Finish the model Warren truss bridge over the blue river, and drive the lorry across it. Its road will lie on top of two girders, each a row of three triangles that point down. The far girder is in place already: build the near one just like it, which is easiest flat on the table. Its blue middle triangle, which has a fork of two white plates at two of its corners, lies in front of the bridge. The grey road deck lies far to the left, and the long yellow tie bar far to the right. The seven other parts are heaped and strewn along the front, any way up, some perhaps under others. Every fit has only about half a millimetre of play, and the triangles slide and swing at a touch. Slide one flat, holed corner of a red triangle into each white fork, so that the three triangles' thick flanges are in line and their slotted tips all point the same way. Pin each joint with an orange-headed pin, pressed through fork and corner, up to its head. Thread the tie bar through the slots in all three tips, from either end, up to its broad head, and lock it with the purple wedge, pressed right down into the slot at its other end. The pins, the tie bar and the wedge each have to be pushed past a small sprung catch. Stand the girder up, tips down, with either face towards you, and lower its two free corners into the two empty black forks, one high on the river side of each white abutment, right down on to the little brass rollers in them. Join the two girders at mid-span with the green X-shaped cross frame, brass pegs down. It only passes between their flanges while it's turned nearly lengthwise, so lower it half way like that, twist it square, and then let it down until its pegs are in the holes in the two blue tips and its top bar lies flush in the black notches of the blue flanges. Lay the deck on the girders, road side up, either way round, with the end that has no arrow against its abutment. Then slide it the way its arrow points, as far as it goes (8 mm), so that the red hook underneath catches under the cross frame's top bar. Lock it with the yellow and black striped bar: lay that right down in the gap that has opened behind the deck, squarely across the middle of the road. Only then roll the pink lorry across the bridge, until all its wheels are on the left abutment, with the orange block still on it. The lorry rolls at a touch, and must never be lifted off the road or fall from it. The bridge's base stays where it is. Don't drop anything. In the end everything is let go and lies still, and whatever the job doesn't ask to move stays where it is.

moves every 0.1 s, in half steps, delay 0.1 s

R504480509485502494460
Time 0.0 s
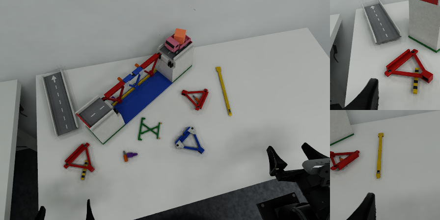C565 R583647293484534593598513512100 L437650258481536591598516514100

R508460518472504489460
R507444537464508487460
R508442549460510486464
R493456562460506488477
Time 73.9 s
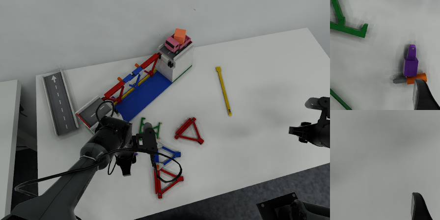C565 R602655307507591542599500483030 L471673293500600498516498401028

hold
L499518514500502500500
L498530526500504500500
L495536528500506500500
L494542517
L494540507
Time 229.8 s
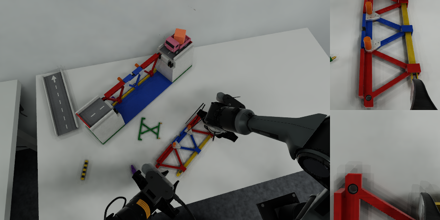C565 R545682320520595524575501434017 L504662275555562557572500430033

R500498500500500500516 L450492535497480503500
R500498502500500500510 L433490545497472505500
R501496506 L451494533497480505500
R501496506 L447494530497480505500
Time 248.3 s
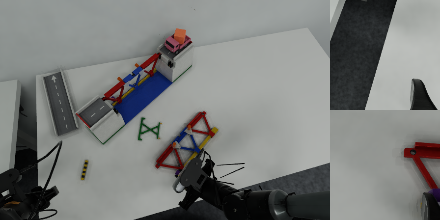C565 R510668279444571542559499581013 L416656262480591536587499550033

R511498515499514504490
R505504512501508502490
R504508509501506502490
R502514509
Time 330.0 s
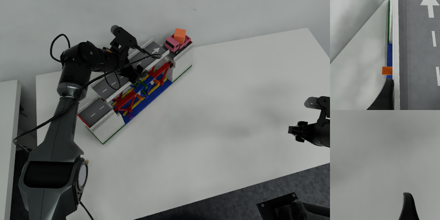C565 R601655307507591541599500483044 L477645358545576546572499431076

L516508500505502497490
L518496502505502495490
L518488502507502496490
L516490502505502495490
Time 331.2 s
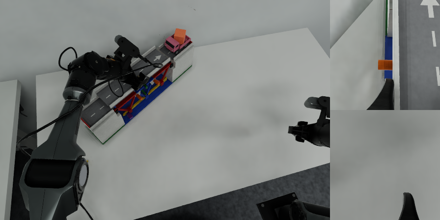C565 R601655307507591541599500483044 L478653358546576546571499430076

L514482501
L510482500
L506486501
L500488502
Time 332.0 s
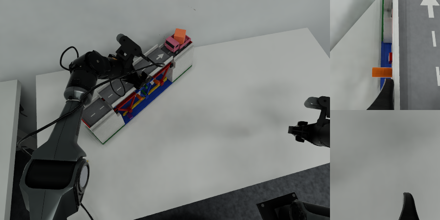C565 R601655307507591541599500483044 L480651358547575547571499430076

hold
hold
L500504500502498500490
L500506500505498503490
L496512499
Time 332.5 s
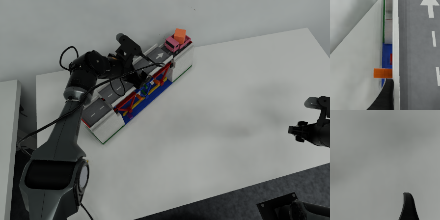C565 R601655307507591541599500483044 L480650358547574548571500430076

L495518497
L497518495
L499514496
L501508496
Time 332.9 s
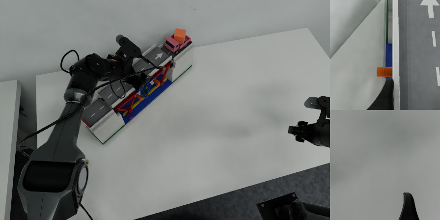C565 R601655307507591541599500483044 L480652358546574550571503430076

L501508496
L499508496
L499508496
L501506496
L500504498
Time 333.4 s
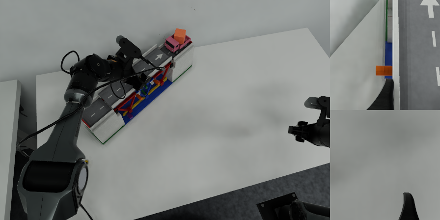C565 R601655307507591541599500483044 L480652358546574549571502430076

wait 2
L500502498
L503504497
L503504497
L503506495
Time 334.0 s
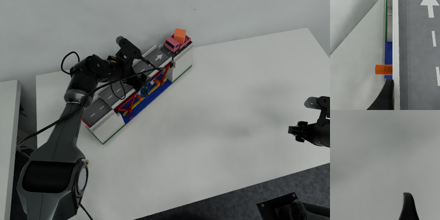C565 R601655307507591541599500483044 L480652358546574549572502430076

L501506494
L501504496
L501508496
L500512498
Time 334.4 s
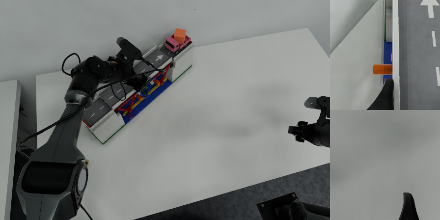C565 R601655307507591541599500483044 L480653357546574550572503430076

L500516498
L500516498
L500518498
L498520500
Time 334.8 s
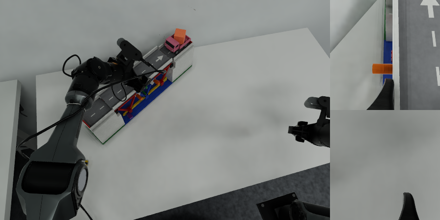C565 R601655307507591541599500483044 L480654357546574550572503430076

L498522500
L500524500
L500522500
L500520500
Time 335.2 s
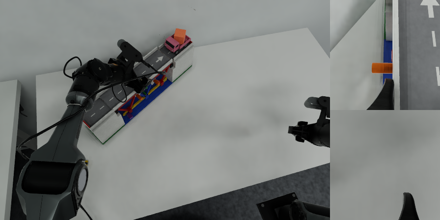C565 R601655307507591541599500483044 L480655357546573550571503430076

L500518500
L500518500
L500518500
L500516498
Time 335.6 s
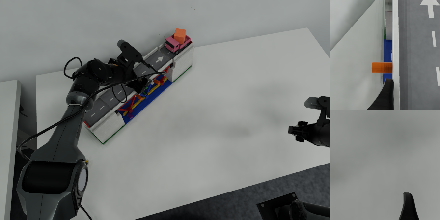C565 R601655307507591541599500483044 L480655357546574550571503430076

L500510498
L500508500
L498508500
L500508500
L500506498
L500506498
L500506500
L500506500
L500506500
L498506500
L498504500
L500504500
L500504498
L500504498
hold
hold
L500504500
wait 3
L502498500
L506494501
L507494506
L511494507
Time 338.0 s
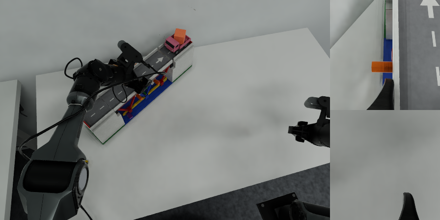C565 R601655307507591541599500483044 L480656358546573550572502430076

L511494507
L511494507
L511494507
L511494507
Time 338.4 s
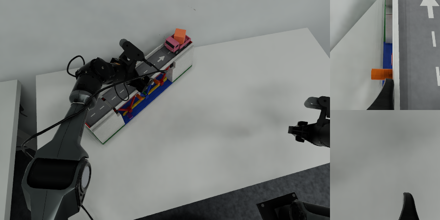C565 R601655307507591541599500483044 L481656359546573550572502430076

L511494507
L511494507
L511494507
L509492506
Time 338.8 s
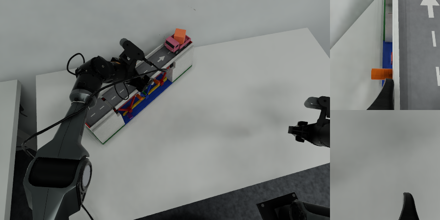C565 R601655307507591541599500483044 L481656359546574548571501430076

L509494506
L511494507
L511494507
L509494506
L511494505
L511494507
L509494506
L511494507
L509494506
L503494503
L498496501502498500490
L498498501
hold
L500496502502498500521
L500496502502498500521
L500494502500500500513
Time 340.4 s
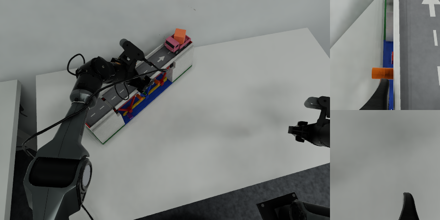C565 R601655307507591541599500483044 L481657359546575548572501431089

L502484500
L502482500
L502484499
L501488496
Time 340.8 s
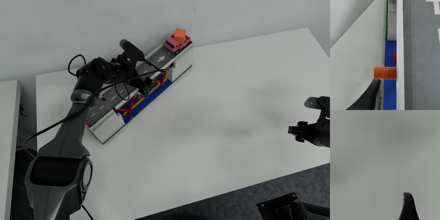C565 R601655307507591541599500483044 L481658359546574549572501431096

L500490498
L500492498
L500478500
L500466500
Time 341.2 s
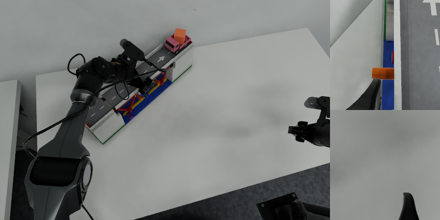C565 R601655307507591541599500483044 L481657359546575548572501430096

L498450500
L499442498
L499430498
L499422498
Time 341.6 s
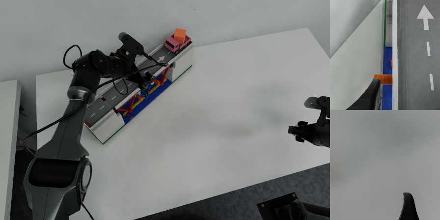C565 R601655307507591541599500483044 L481648359546574548571501430096

L472426505502486500500
L447438514504474501500
L427462521506464499500
L409476527508458500500
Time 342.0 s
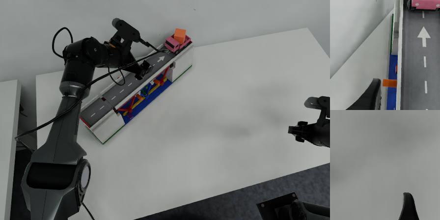C565 R601655307507591541599500483044 L478638360542574552576502435096

L424486525508466500500
L422490522508466500500
L417492519508464502500
L426492515508468502500
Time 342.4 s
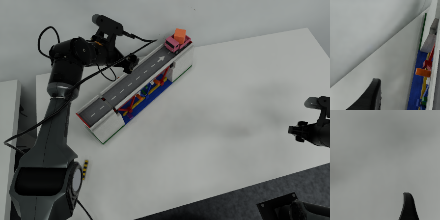C565 R601655307507591541599500483044 L465635363529573562588504453096

L419492511510466502500
L412494505510464502500
L419496503510468500500
L414496497510468502460
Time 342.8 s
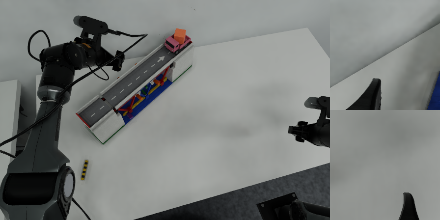C565 R601655307507591541599500483044 L453635363516571568595507470096

L410496490512466503460
L410498488512466503460
L408498479513468505462
L410498474513470505476
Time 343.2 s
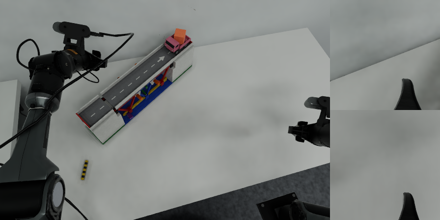C565 R601655307507591541599500483044 L441635361505569572599509485041

L409498469513470505492
L435496480511480505500
L438498474513482505500
L437500464513482507500
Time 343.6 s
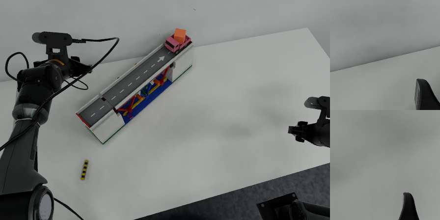C565 R601655307507591541599500483044 L429636356492566575599512500025

L425502453515480508500
L442498467513486505500
L450498461513488505500
L452500451515490508500
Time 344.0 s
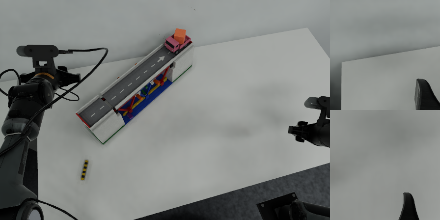C565 R601655307507591541599500483044 L420637349484562577599514509025

L445502437517488508500
L459500457513492507500
L467500457513494507500
L471500450515496508500
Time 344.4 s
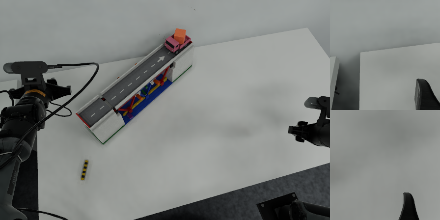C565 R601655307507591541599500483044 L413638339477558579597517516025

L476500455513498507500
L481498467511498505500
L490500458511502505500
L494504443513504505500
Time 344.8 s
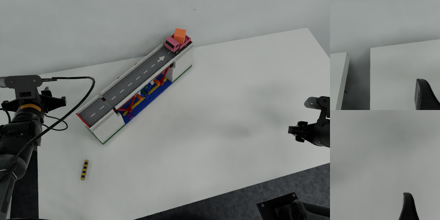C565 R601655307507591541599500483044 L410639332475553581597519518025

L501508428513508505500
L511508422513510505500
L518508420513512505500
L513504448512508503500
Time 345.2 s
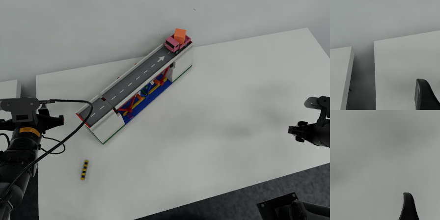C565 R601655307507591541599500483044 L410640320476548584597521516025

L521508449512510503500
L530512444510512502500
L540516431510516502500
L530510452508512502500
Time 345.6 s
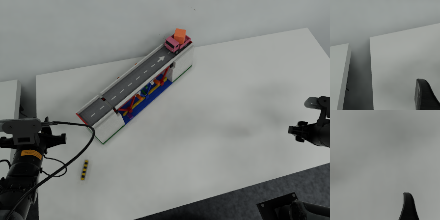C565 R601655307507591541599500483044 L415643308480544588597522511025

L534516455505512497500
L539524450503512495500
L546534439501514494500
L535526457501510496500
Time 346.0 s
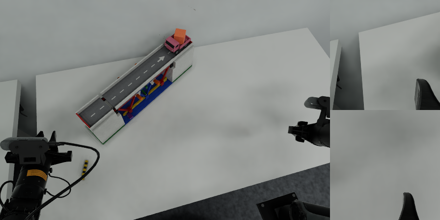C565 R601655307507591541599500483044 L420646301486544589598521505025

L534532463498508493500
L535542459495508488500
L541556450489510485500
L533540465493508488500
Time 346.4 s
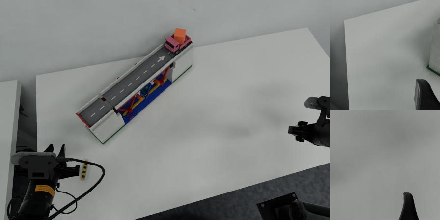C565 R601655307507591541599500483044 L425652294491547588598517500025

L535542465493508488500
L536548462491506487500
L540556456487506485500
L531548464489506487500
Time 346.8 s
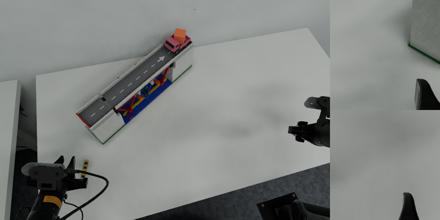C565 R601655307507591541599500483044 L431659287498553585599511496025

L528544470491506487500
L528540472493504488500
L525536473492504490500
L522532477494504490500
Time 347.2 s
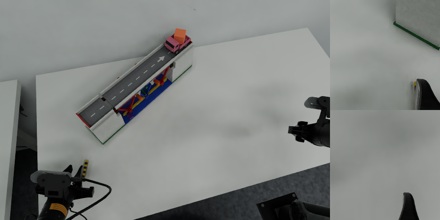C565 R601655307507591541599500483044 L435666282503558582600506493025

L517526480496502493500
L516522483496502493500
L514520485496502493500
L514518487498502493500
